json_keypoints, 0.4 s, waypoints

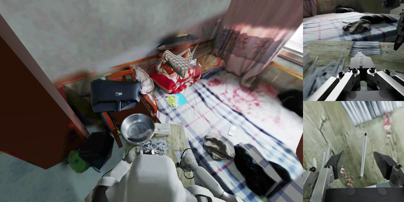R 266 -253 67, 4 0 -100, -29 -96 -1, 60. L 370 -91 127, 29 -92 -26, -95 -30 -1, 0. Camera -46 6 1327, 66 4 -75, 8 -100 2
{"right": {"points": [261.3, -253.2, 187.1, 277.4, -215.1, 67.7, 254.7, -291.3, 66.8]}, "left": {"points": [335.5, 19.3, 157.7, 360.6, -94.3, 126.5, 379.7, -88.3, 126.6]}}

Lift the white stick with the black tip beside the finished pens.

{"right": {"points": [251.7, -253.2, 171.4, 263.7, -215.4, 51.4, 240.5, -291.6, 51.5]}, "left": {"points": [334.8, 19.0, 157.1, 359.9, -94.5, 125.8, 379.0, -88.5, 125.9]}}
